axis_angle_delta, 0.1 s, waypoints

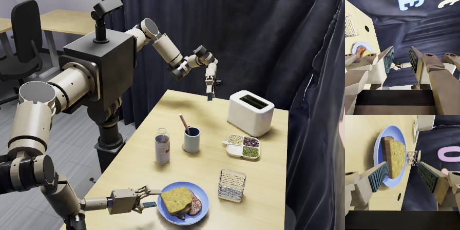R 409 -369 97, 67 65 -36, 26 25 93, 55. L 504 21 361, 18 -98 -3, -16 -6 98, 29. Camera 706 -1010 968, -28 78 -56, 94 34 0

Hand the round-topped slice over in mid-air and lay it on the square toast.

right position: -1.6 -1.5 1.8; rotation: 0.77 0.52 0.37 0.3; gripper: 5.5
left position: 0.0 0.0 0.0; rotation: -0.25 0.91 -0.34 0.1; gripper: 3.0
